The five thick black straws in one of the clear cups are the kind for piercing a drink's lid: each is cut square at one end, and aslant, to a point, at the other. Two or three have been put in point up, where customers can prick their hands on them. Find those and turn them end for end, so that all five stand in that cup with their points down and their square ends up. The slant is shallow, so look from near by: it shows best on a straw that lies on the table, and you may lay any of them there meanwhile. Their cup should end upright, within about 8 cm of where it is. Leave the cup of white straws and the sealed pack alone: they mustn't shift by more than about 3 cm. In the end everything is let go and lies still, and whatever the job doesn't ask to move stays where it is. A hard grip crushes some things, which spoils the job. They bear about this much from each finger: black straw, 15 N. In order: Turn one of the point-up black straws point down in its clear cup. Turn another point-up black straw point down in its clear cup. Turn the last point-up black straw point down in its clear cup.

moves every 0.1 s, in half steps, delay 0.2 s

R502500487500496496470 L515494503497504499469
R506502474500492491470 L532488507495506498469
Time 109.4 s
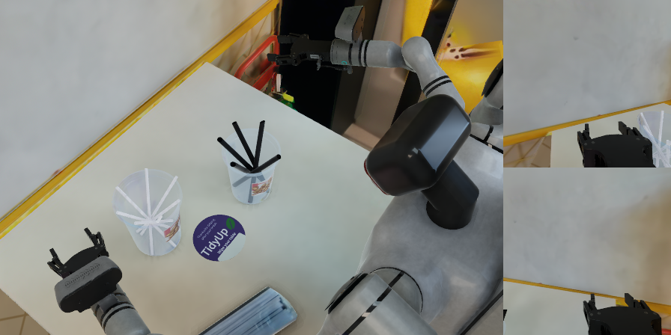C555 R515720497410525535536502593064e612712423 L419724370442528577580499560065e517713300

R514502447500482479480 L566478516486514496479
R520506425500474472495 L595472522481520495500e503494457
R525504415503468469500e547472543 L608470529477524497500e491488452
R528508411502466467500e542466550 L609476526477526497500
R528504411502464467500 L610482537477528497500
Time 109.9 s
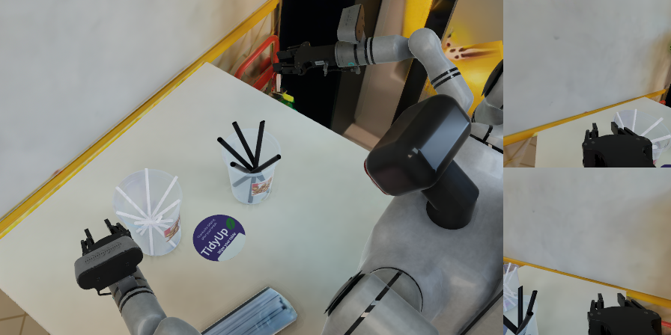C555 R517720484410539520522499598035e616710427 L435718375453537580586501551034e517712296

R525502410499464470500 L609486547477528497500
R522500412500464472500 L607494559479530496500
R523502414499464473500 L603502566479530496500
R516498438499474482500 L598512573482530496500
R511498462500484488500 L593516581485530497500
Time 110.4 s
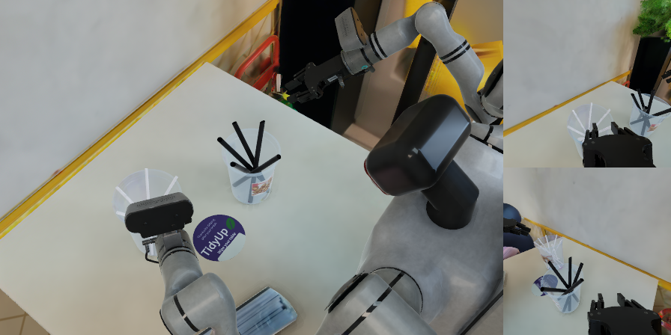C555 R523722460422562493490499599034e622701438 L463715386475554580596503528034e510708296

R505500484502492495500 L587524582485528494500
R502498495 L583524582486528496500e467480560
L559518561491522496500e475482541
L536510539495514498500
L515504519497506499500
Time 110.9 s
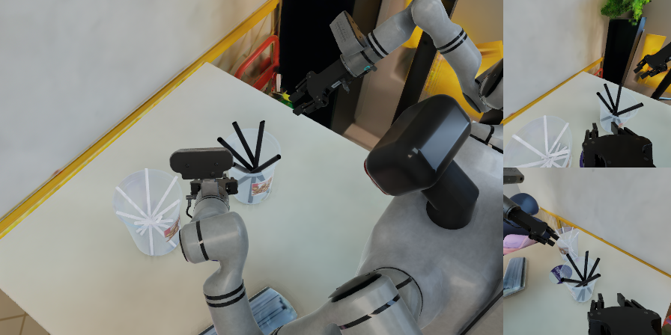C555 R525722453427567485480500598034e620698443 L485721405497566575600500503034e501705309

L509500509
hold
hold
L505498504506498494500
L507498508510496490500
L510500517519494476500
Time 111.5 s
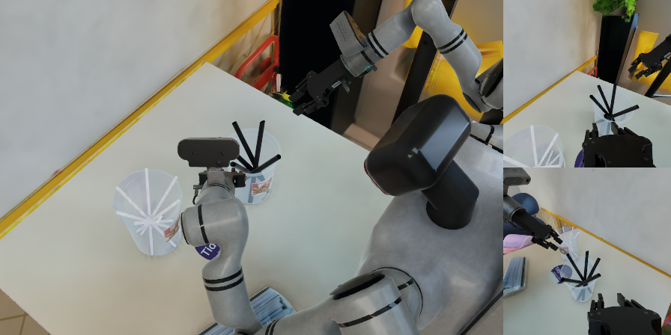C555 R525722453427567485480500598034e621698443 L488722409501567574600500499034e499703312

L515504526526492465500
L512512525519492473500e528518473
L510516522509496483500e508506477
L503510510503498494500
L498504501
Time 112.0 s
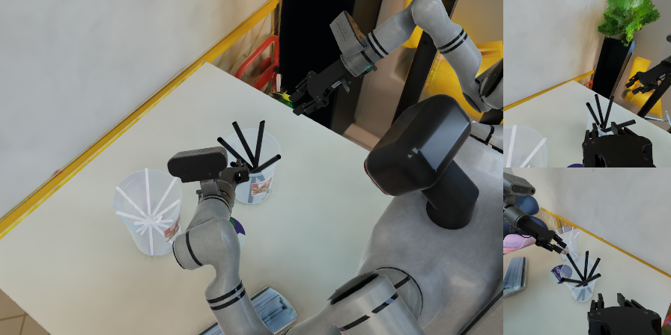C555 R525722453427567485480500598034e621698443 L491723414509554584598481502034e507709309

hold
hold
hold
L501508506
L505516513
L507526521
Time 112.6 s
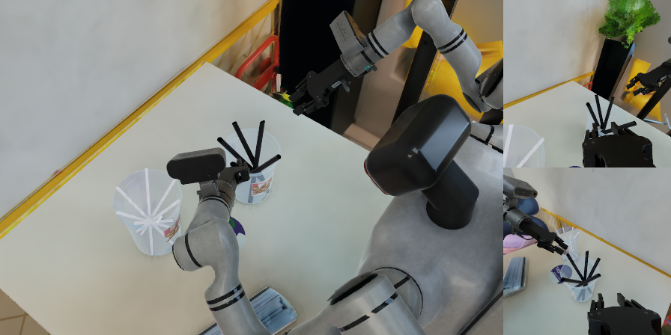C555 R525722453427567485480500598034e621698443 L491724415509553584598478503034e507709308

L508530527e494496497
L508526526e486492492
L501518518
L499508510501500502475
L501504506501502502475
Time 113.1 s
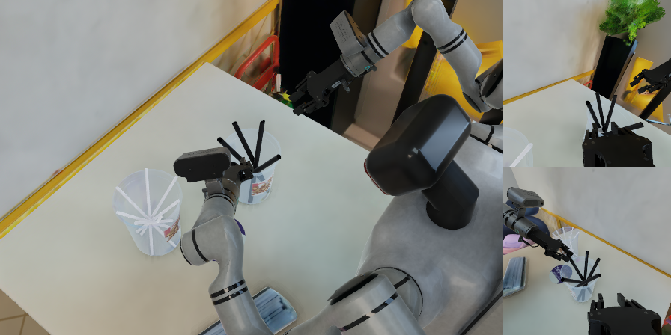C555 R525722453427567485480500598034e621698443 L493730420509553584597478503034e507709308

L501500502500502500483e485492490
Le485492490
hold
hold
hold
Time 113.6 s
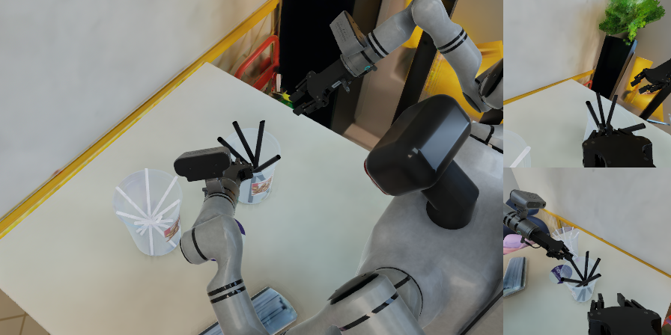C555 R525722453427567485480500598034e621698443 L493731421510553585598478502011e505708307

hold
hold
hold
hold
hold
R497490502494504501500 L498486492
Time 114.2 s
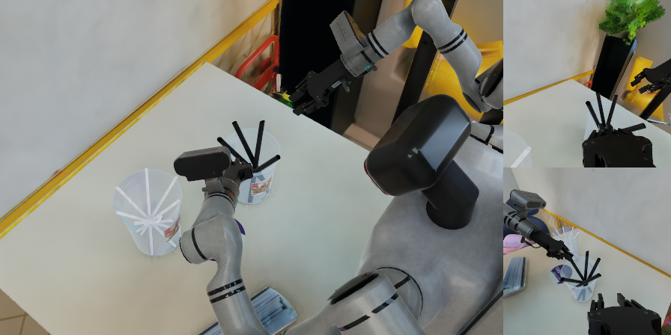C555 R525722453427567485480500598034e621698443 L493731421510553584598478502011e505708308

R494478501489508501500 L493470483
R492468502477520504500 L481434467
R489464501464530504500 L474408450500498500500
R489464501456532507500 L469394444504492491500
R488466500451532507500 L466394443504488482500
R489468501448532506500 L467410454505480465500
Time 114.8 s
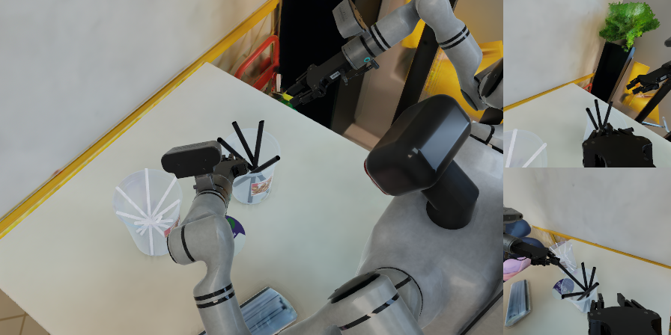C555 R523715454423562484497521598034e620698444 L490716414510552585597475504011e499703304

R489468501448532506500 L472424467508474452500
R489468501448532506500 L480450481507474443500
R488470500448530506500 L482464492509474442500
R488470500448526506500 L488476502510474440500
R488470500447526507500 L491480509510476440500
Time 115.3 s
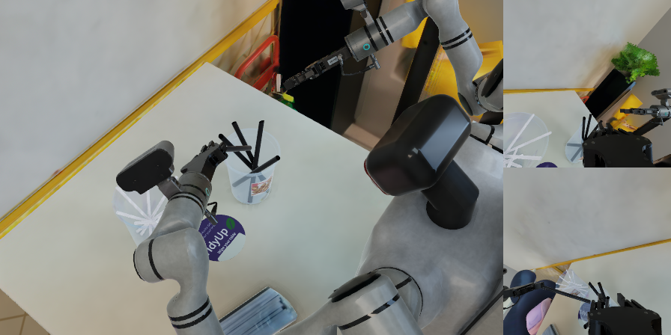C555 R521707454416551482520560578034e618700442 L483697405510544589580443518011e493698300

R489470501444526506500 L495488516509478438500
R488472500444522506500 L497494523510478437500
R487472501444520506500 L500500525509480435500
R485472502444520506500 L500504528509482435500
R482472501446518505500 L500506528509484438500
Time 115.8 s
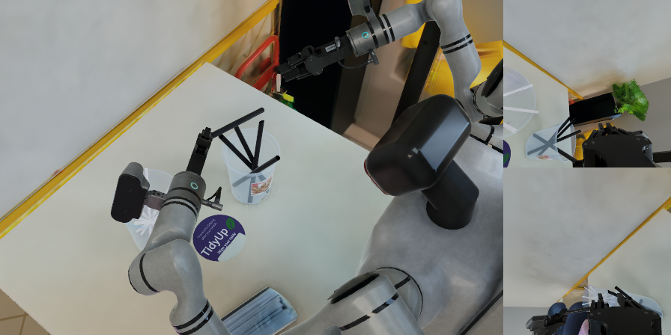C555 R518699455409537481530589534034e617702439 L481693408511530595532409526011e498703302

R481474499447516504500 L500506525508486441500
R483482498462510505500 L500504516506490458500
R483490498477506504500 L500504512505494472500e510506494
R488496500488504502500 L498500505504498486500e500500488
R495500498 L497502499
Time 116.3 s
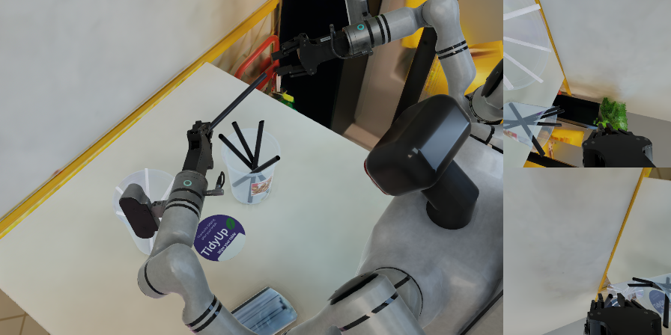C555 R514692455405524481528595484034e614705436 L482694415512518598477405520011e506708307

L496500497
hold
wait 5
R493504495
R483506491497502502500
R470510483495502503500
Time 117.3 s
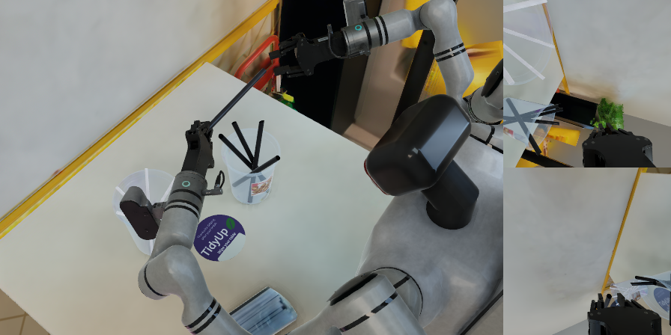C555 R513692454405523481527594480034e613706435 L481694415512516598473405519011e506708306

R460512474
R466506476
R474502482
R486500492498500501475
R493500495498500501475
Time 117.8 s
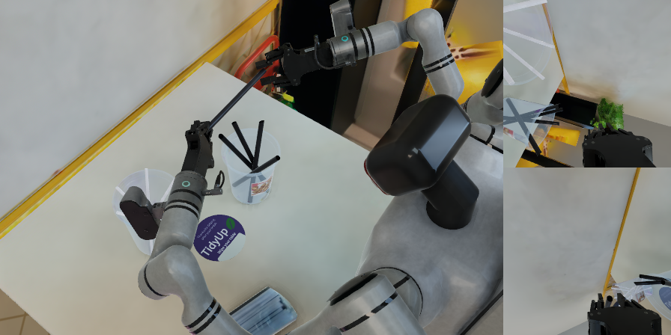C555 R506694450404522481525594478034e609708431 L481694415512516598473405519011e506708306

R496498497498500501483
hold
hold
hold
L500500500500500500523
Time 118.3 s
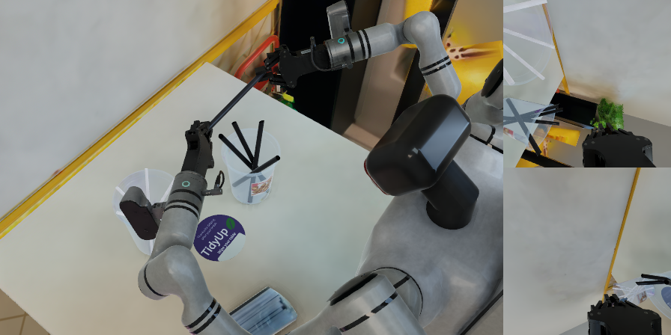C555 R504695449404521482525594478011e608709430 L481694415512516598473405519011e506708306

L501500497500500500523
R507490496510496501500 L495500482500500500517
R513482495517494502500 L491500468
R526462492536490503500 L490514446496500514500e504496450
R534448490550484504500 L497526429494500526500e512498436
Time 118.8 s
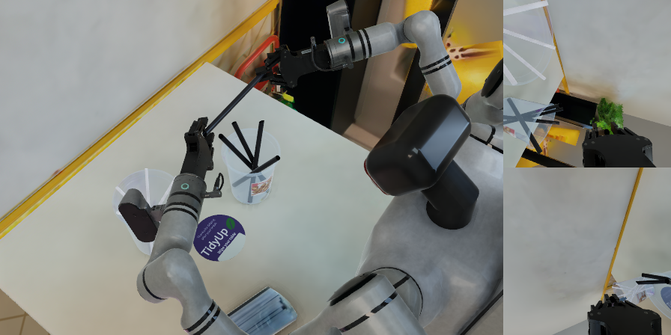C555 R505693448404521481525595481011e609708432 L481694413512516598473405519033e506708304

R542438488558480504500 L503536443490502543500
R545438486560478505500 L512540468486506556500
R544440484561478507500 L518536487486510561500
R543444483561478507500 L516536491486510561500
R540454482561476507500 L516534496483512560500
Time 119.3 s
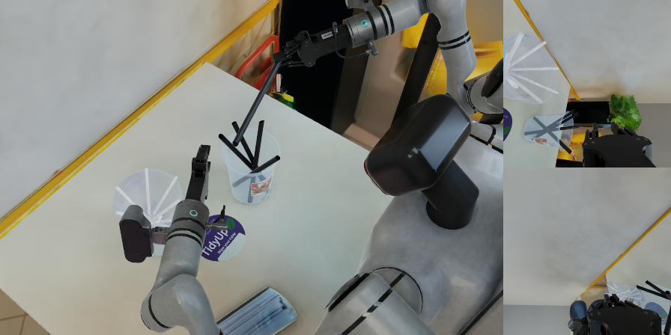C555 R514680445407526476519594529011e613700442 L481701402508526596509404526033e508708294

R538462481561474507500 L515532498483512560500
R530476481559474508500 L517530502481516561500
R526486481559474511500 L518528504482518558500
R519502480559472511500 L517526506481520556500
R514514481558472509500 L517526506482520554500
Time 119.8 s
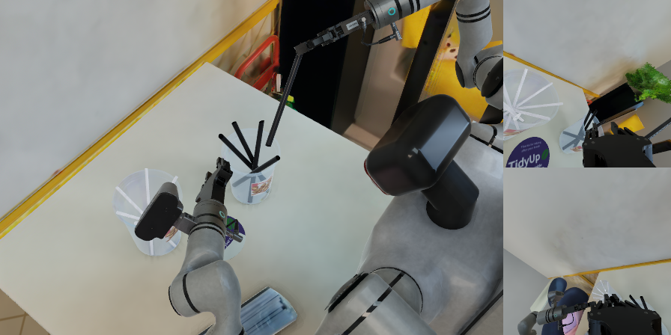C555 R523670439410533471499565576011e616690451 L486709401500542591560428534033e507707292

R508528482556470510500 L512516505486516540500
R503536485555470513500 L506510503491510525500
R495552487550472511500 L504504503496504514500
R489562485548472512500 L504502503
R490554490532480507500
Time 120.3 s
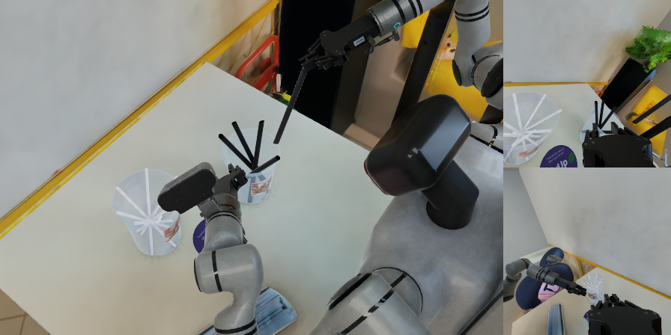C555 R525675435414539467473521594011e614690451 L489714402495552585585457531033e503704293

R492540493516488505500
R497520499508496502500
R500508500
hold
hold
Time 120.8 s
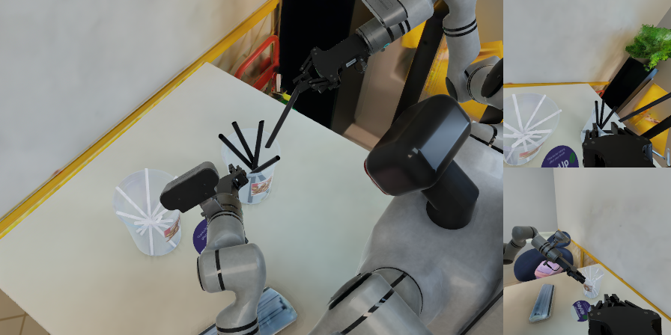C555 R523686433417543464458494590011e612696446 L489714402494552585585459531033e503705293

hold
R497514504499500498500
R497526502
R498554501496500497500
R501574502494500497500
R495584498494500497500
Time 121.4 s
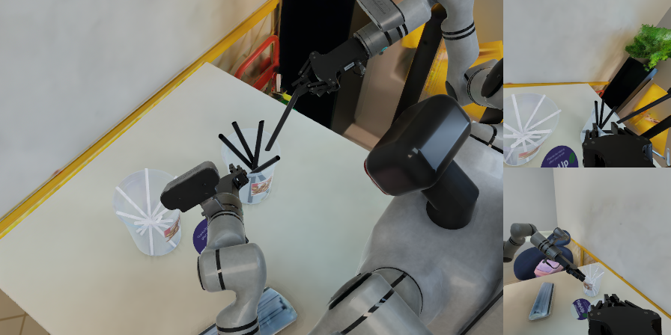C555 R523690433417543464458494590011e612698444 L489714402494552585586459531033e503705293

R486582496
R483576494
R481572495
R481564495
R484560495
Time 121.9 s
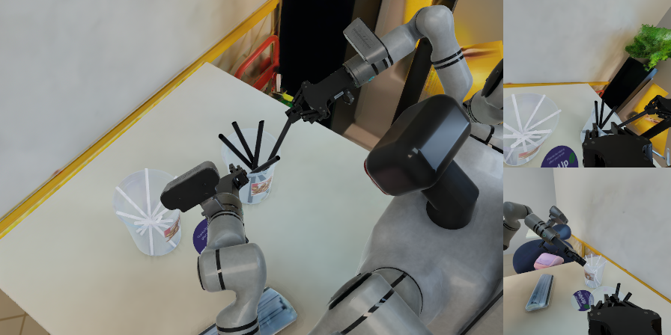C555 R520710432418544463457496590011e613707433 L489714402494552585586459531033e503705294

R486552496
R489546497
R492532498e513502490
R495520498e515498498
R499510503502502499519
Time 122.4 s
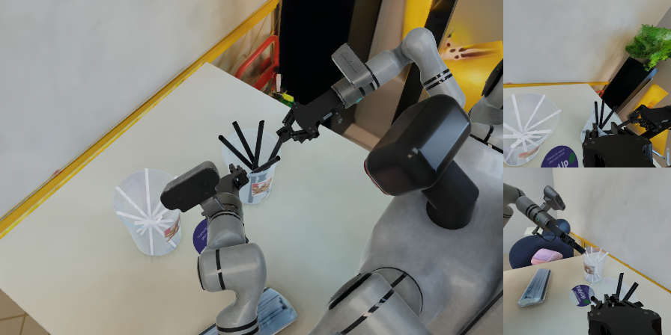C555 R516723431418544463457497590011e612711425 L489714402494552585586459531033e503705294

R501506502500500500519
R500504500500500500514
hold
hold
hold
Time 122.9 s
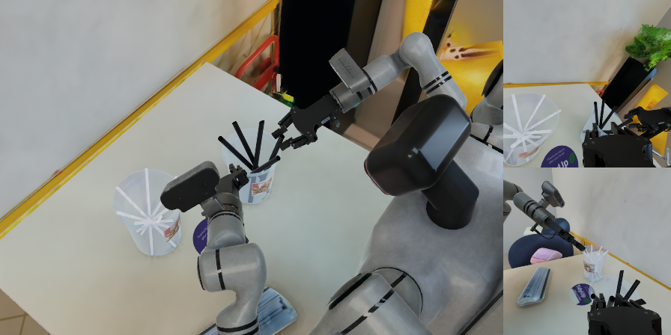C555 R516725431418544463457497590029e614711425 L489714402494552585586459531033e503705294

hold
R512488505500500500505 L495502512503502498500
R524476510500500500505 L492506523508504498500
R556462519496508493500 L486512549516508496500
R583454522492516486500 L484520569521510493500
R571464536486530478500 L482524581525510491500
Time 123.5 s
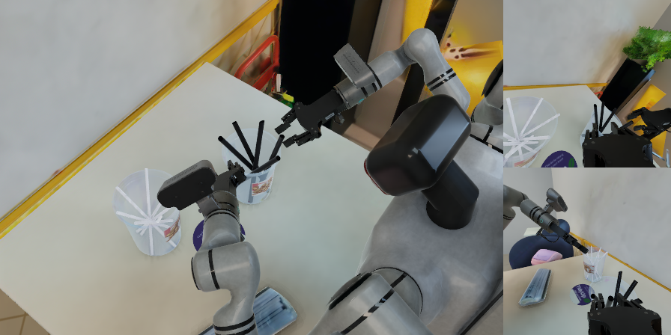C555 R519722432418544464459499591033e616710426 L488715406497549587586457527033e504705295

R544480546478542469500 L484520587527512492500
R509490557479546471500 L486520586526510490500
R485494563483544473500 L489520582524508489500
R477496549490532483500 L498514561516506491500
R482496533497520490500 L504510539510502494500
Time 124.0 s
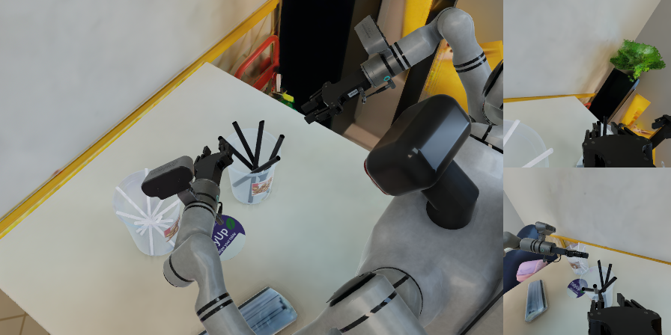C555 R530715443420557481494523597034e623706432 L483722426508530595586450508033e506708305

R490498515497508495500 L502502520e493496508
R496498505 L498500505e489494497
L495498498
L495500498
L496500497
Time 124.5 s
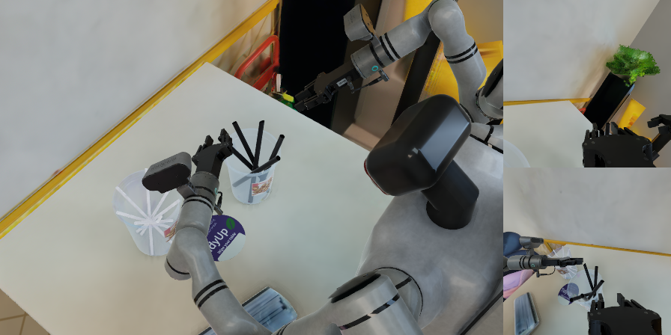C555 R527715449422562489508527596034e619703437 L484724433511523597585447503033e506708311

L496502497
L496502497
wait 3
L502506503
L507512508
L515522514
L521528520e501500511
L521522520e495496507
L514512517
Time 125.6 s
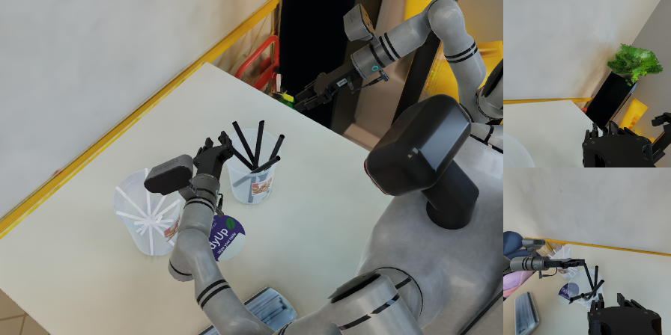C555 R527715449422562489508527596034e619703438 L484727435510523597585447504033e507708312

L506506510500502500475
L508502507500502500475
L505496504500502500483
L504496503e494496497
L505498502
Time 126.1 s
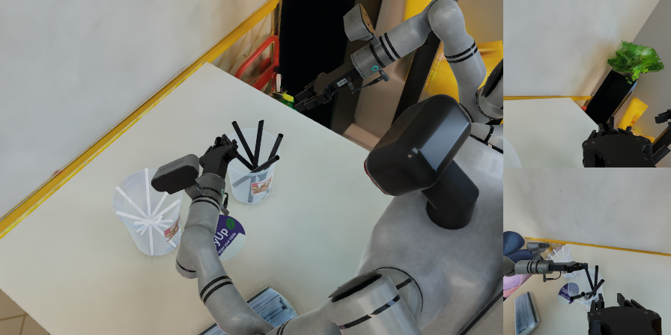C555 R527715449422562489508527596034e619703438 L486730437511524597585447503011e506708313

hold
hold
hold
hold
R496492505498504501500 L492486502
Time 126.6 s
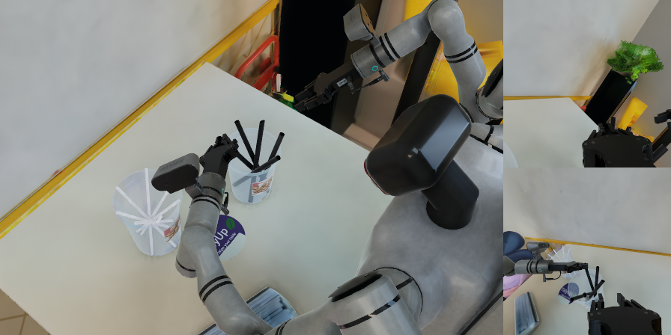C555 R527715449422562489508527596034e619703438 L487730437511524597585447503011e505708313

R489484509496506500500 L482472501
R482474513485516502500 L460438497
R478470517474524503500 L440414495
R478472517470528503500 L425400494499494498500
R478472514467530502500 L427398493495490491500
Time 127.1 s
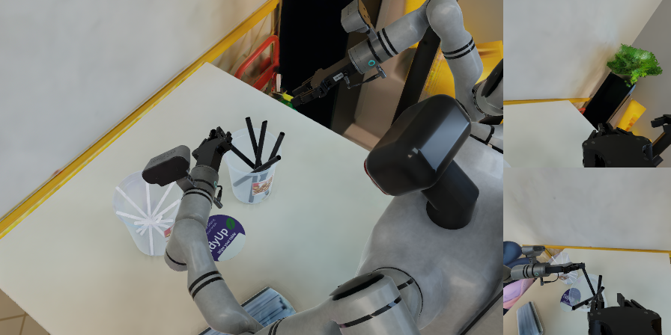C555 R524711450421560490516536592034e617702440 L482722437512524596584445503011e500703313

R479472512465530503500 L431404488489482481500
R479474512466528505500 L432406485484476472500
R479476512466528505500 L446426482482470469500
R479476512464528504500 L457438481483464466500
R479476512464528506500 L472458479484462463500
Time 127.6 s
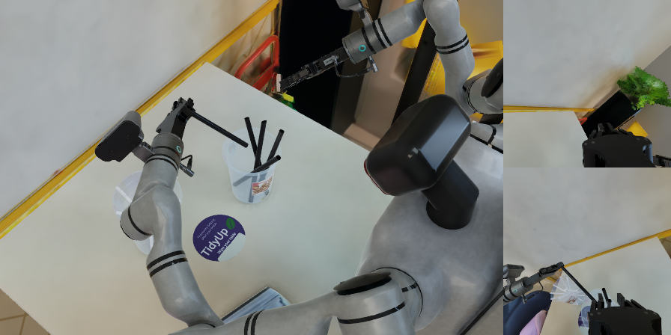C555 R519704454417556494537563568034e611701441 L465698435502530595567429521011e485688310

R479478512464528506500 L477464479487460464500
R478476510464526506500 L491480475487458464500
R478476510464526506500 L500486475489456465500
R479478512464526506500 L509496475492456465500
R478478510463524507500 L516504475496454464500
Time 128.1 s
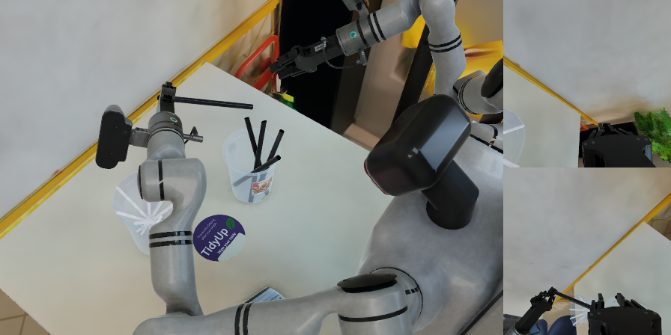C555 R514699456414551497547581536034e606702441 L460690430485544589526415546011e478675309

R476478511463524507500 L527514478498452464500
R476480511463524507500 L532516480499452466500
R475480509463524507500 L537520484501454469500
R474482508464522509500 L536522487502454471500
R475488505476514507500 L533518493501466481500
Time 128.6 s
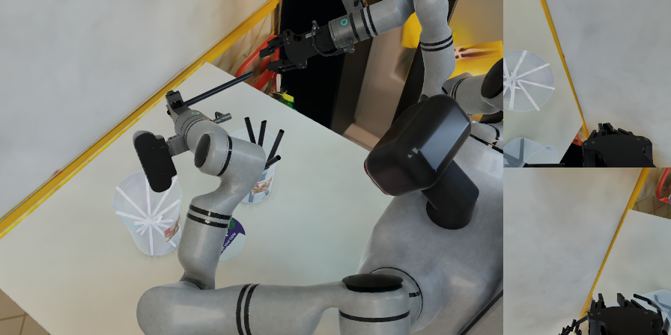C555 R508694460411545501545589491034e599702440 L465692423463556574468418547011e480675321

R480494505486510503500 L526512497501480490500
R489496501494504501500 L513506499502492495500
R496498500 L504502500
hold
hold
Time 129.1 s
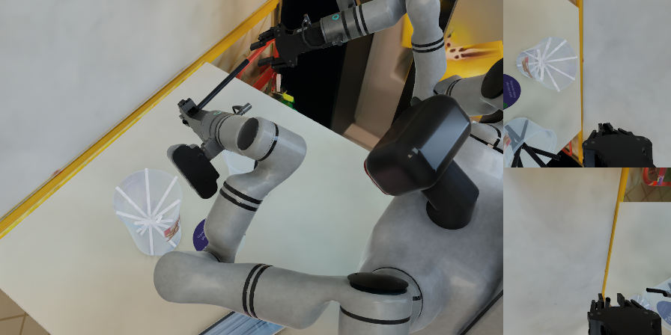C555 R504691460410543503540587472034e595702439 L471695421455560566448422536011e484677332

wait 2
R494500497498502501500
R486502492
R474506482
R468508479
R471506482
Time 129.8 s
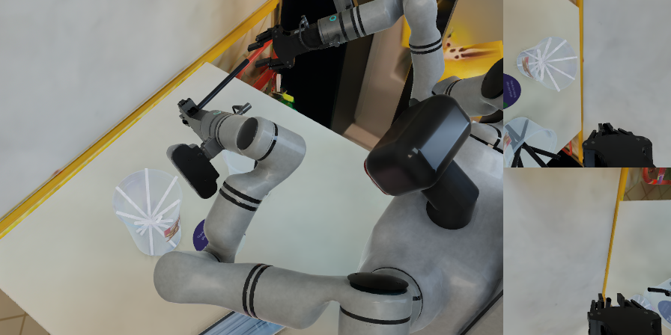C555 R502692460410543503540587471034e593702438 L471695421456561566448423536011e484677332

R479504487
R487504493499500503475
R493504495498500501475
R499504498499502498483e512500505
Re511498508
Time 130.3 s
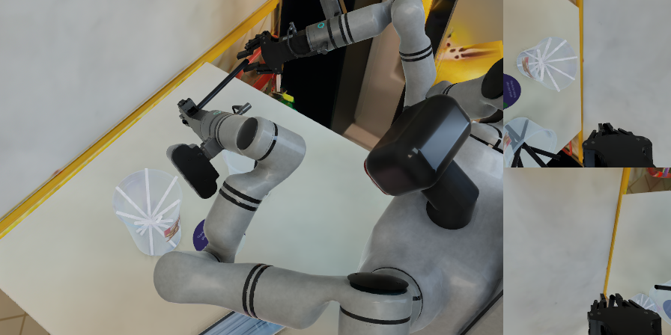C555 R497693456409542503539587471026e590703435 L471695421456561566448423536011e484677332

hold
hold
hold
hold
L500500500498500501523
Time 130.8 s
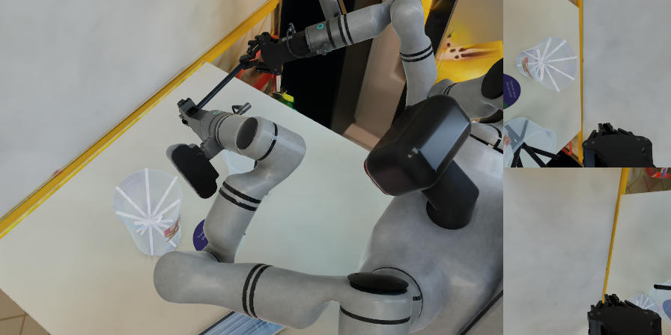C555 R497693456409542503540587471010e591703436 L471695421456561566448423536011e484677332

L501500497500500500523
L499496489500500500517
L498494480
R496498500506496499500 L494484460
R492496498514492497500 L491478443
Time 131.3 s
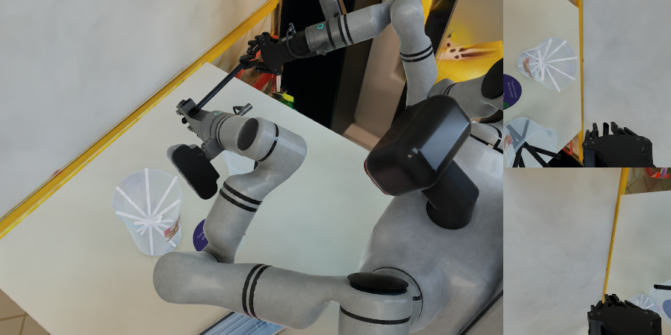C555 R497693456409542503540587471010e591703436 L471695420456561566449423537033e484677332

R485490494530484492500e500474532 L488482450
R480488493544476489500e496464541 L491488464
R477482497550472488500 L496494481
R475480493550472488500 L496500493
R475480491549470486500
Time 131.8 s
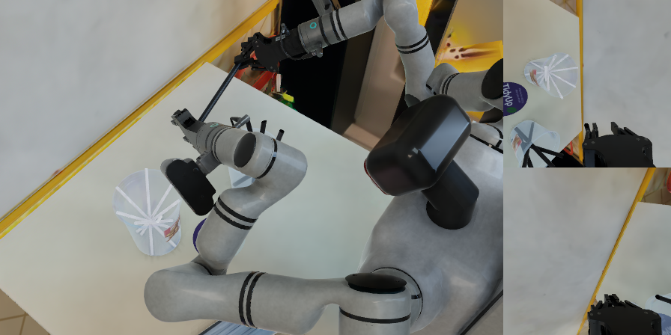C555 R494692455412547502547588499010e591697442 L470690410456561566449423537033e481675327

R473482492549468486500
R475482493548466487500
R477484492546466488500
R478486494546466488500
R480486493546464488500
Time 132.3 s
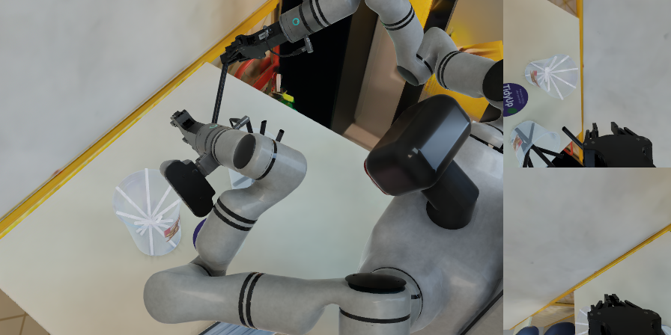C555 R487688453418557501550571550010e585684451 L470690410456561566448423537033e481675327

R485486494546464488500
R488490495544462489500
R491494496542462488500
R492496498539464487500
R494496497527474492500
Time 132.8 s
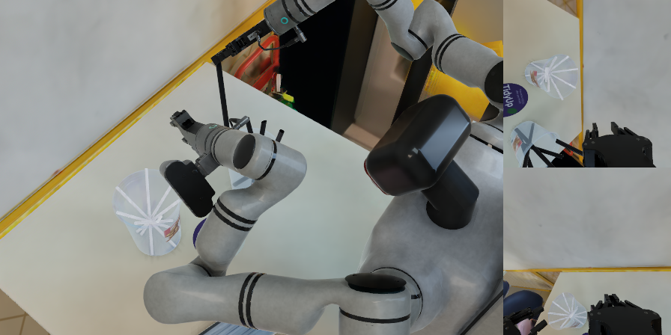C555 R483687452425566500532536588010e580672454 L470690410456561566448423537033e481675327

R498496497516484496500
R502500499508492498500
Le495492496
Le495492496
hold
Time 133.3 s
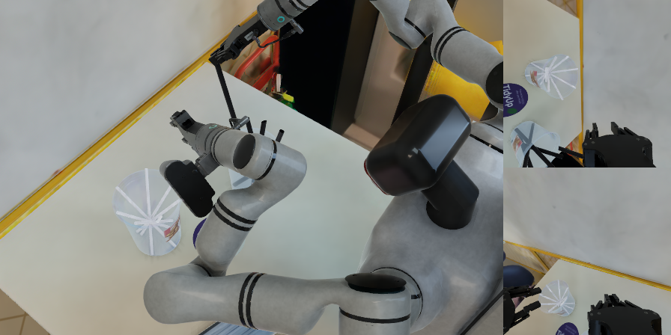C555 R483686451428570500517518597010e578666455 L470690410456561566448423537033e481675327

hold
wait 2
R503508489503500501500
R505518481507498501500
R511530462515496503500
R515534448523496503500
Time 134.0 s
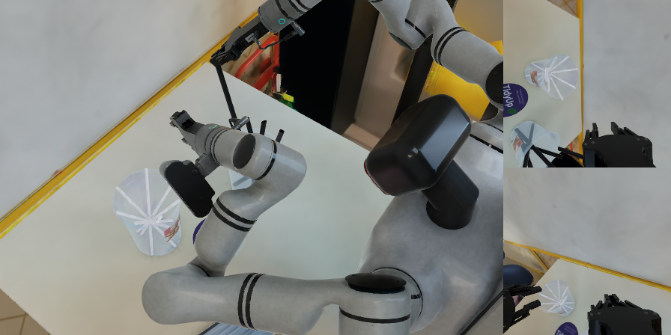C555 R483687450428570501517516597010e578668455 L470690409456561566448423537033e481675326

R516560454517494502500
R514580476508498502500
R519590485
R520584479
R519576480
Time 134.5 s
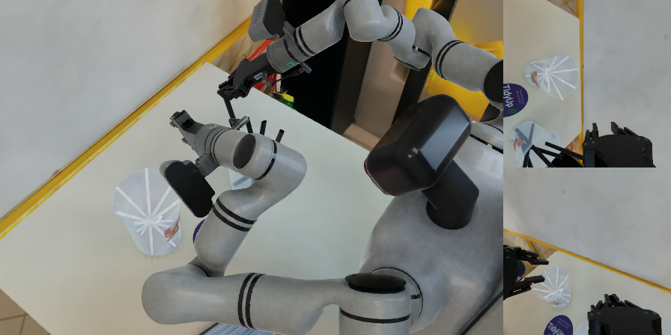C555 R487701441427568508514503599010e583679453 L470690409455561566448423537033e481674326

R516570484
R513560486
R512552489
R507534492
R503520494
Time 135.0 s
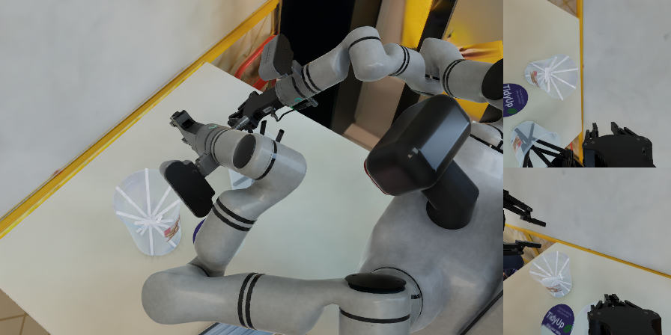C555 R491719438427568508514504599010e591692448 L470690410456561566448423537033e481674326

R502508495498500501520
R500504496498498501520
R498502497500498500515e500510491
Re500508491
hold
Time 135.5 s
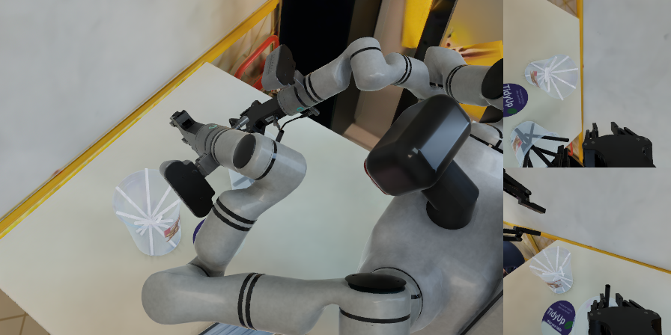C555 R492723437427568507513504599028e594695446 L470690410456561566448423537033e481674326

hold
hold
hold
hold
hold
